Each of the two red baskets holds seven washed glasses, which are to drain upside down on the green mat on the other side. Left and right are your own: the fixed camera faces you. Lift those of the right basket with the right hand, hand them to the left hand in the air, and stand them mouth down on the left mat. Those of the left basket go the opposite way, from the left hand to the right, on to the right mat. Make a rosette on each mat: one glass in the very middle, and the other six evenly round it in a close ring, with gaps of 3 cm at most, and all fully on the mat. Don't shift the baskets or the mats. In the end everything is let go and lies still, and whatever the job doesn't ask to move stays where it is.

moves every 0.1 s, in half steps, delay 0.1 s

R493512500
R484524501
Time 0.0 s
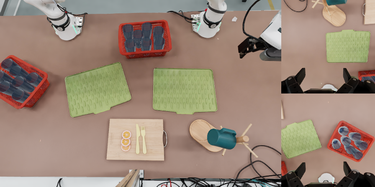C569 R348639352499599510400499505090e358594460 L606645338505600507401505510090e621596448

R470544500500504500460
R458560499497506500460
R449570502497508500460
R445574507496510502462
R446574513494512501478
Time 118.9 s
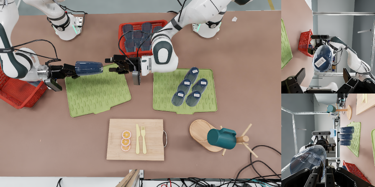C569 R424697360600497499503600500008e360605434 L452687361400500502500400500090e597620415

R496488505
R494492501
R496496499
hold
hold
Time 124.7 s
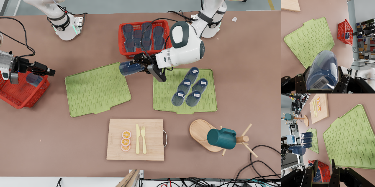C569 R378702361580560495441580511037e354595459 L489699363419558513446419523067e606602436

R423512540504510545500 L622510527488510462490
R424512539504508545500 L622510530488510462490
R424510539504508545500 L621512531490512460490
R426510537504508545500 L621512534491512461490
R424510536502508544500 L623510535492512460490
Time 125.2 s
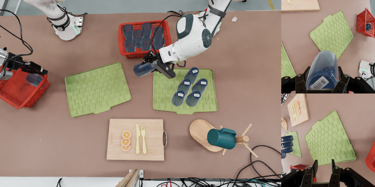C569 R364705363560580496422560517037e354593466 L507703365439578511429439535067e609598444

R423510538501508546500 L624512537492512460490
R423512538501508546500 L626512535492510460490
R424510539501506546500 L626512535492510460490
R426510537501506546500 L627514536492510460490
R424508536501506546500 L627518536494510458490
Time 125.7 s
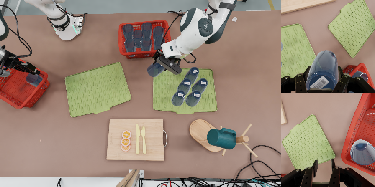C569 R350707365536593498409535522037e355593471 L524706366462592508419463545067e611596451

R424508536502506544500 L627522536494510458490
R422508535502506544500 L623532535494510458490
R421510534501506543500 L618540535492510457490
R421510534500504534500 L608552532493508462490
R422512535500502527500 L601560532495508466490
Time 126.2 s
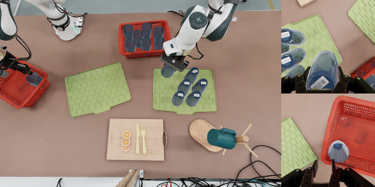C569 R337710367510600501404509527037e357593472 L541713368487599502416488553067e612595455

R422516535498502516500 L587570527497504478490
R426518533497500510500 L575572520501502486490
R440518528497500508500 L558560515502500491490
R452524525498496506500 L548558513504498495490
R465530521498494506500 L540552510
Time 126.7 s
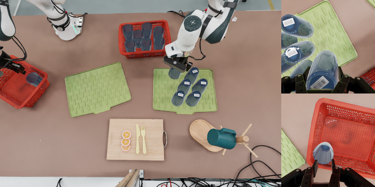C569 R325711369502600501405502530037e356593472 L550724371499600499418500557067e612595454

R470534518499494504500 L536550509
R473534517499494504500 L536546509
R474530515499494504500 L534536508
R477528515499494504500 L533532509
R481526516499492504500 L534528508
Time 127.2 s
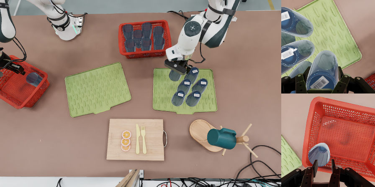C569 R323715370502600500405502531037e356593471 L552731371498600499417499556067e611596450

R484526515499492504500 L536528509
R484526515500492503500 L536528509
R484526515500494503500 L536528509
R485522514500494503500 L535522510
R485518514499494504500 L533516509
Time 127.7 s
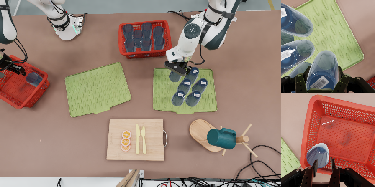C569 R322717370502600501405501530037e355593469 L552734371498600499418499557067e611597448

R485514514498494503500 L533512509
R487512515498494503500 L533510509
R487512515498494503500 L534508508
R488512516500494503500 L534508508
R488510516 L530506507
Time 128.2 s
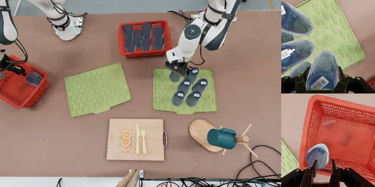C569 R322718370501600500404501529037e355593469 L553735371499600499417499556067e611597447

R492504511 L521502505
R495500506 L511498505
L504496505
R500496500 L502494504
R502496501 L500494503
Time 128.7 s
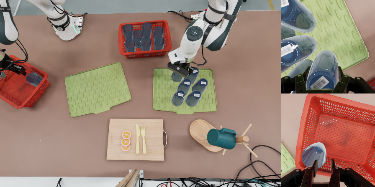C569 R320720372500600501404500527037e355593469 L556736372500600501416499555067e612597447

R502496501 L500492503
R502496501 L500494503
R502496501 L500494503
R502496501 L502496504
R502496501 L502498504
R502496501
R502496501
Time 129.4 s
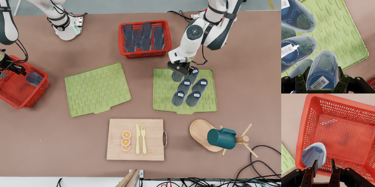C569 R320720372500600501404500527037e355593469 L557736372500600500417500556067e612597448

R502496501
R502496501
hold
hold
hold
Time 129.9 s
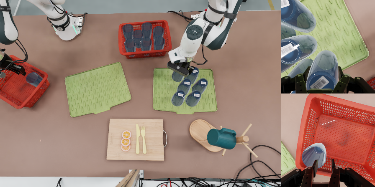C569 R320719371500600500404500527037e355593469 L557736372500600500417500556067e612597448

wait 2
R503514502 L497508498500500500490
R503528502 L496518495500500497490
R503542500 L495524494
R501554496 L495532494
R500562490 L493536492
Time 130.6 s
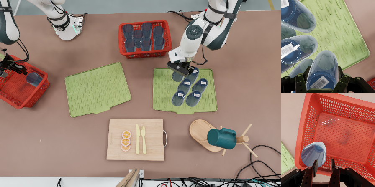C569 R321721373500600501404500527037e355593469 L557736372501600500418501557067e612597448

R498570486 L490538493
R496574482 L490536490
R496574482 L488532489
R497566480 L488528486
R499558482 L488524486
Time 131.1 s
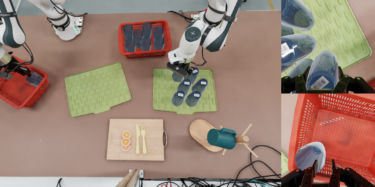C569 R321730374499600501404499527037e354594465 L557739373502600501418501558067e612597446

R499542482 L489520485
R501532481 L489518485
R501524481 L489518485
R501520481 L489518487
R501520481 L490512493500498500514
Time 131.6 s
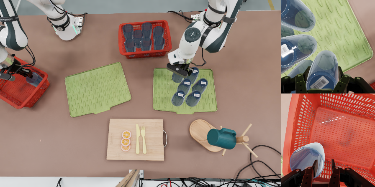C569 R320734374499600501404499527037e354594461 L557740372502600500417502556067e611598444

R501520481 L492504494500498500513
R503518482498500496464 L495488496500500500513
R501514486498500499464 L498474499498500499508
R499508487500500500464 L503456502
R499502492500500500479 L505440506
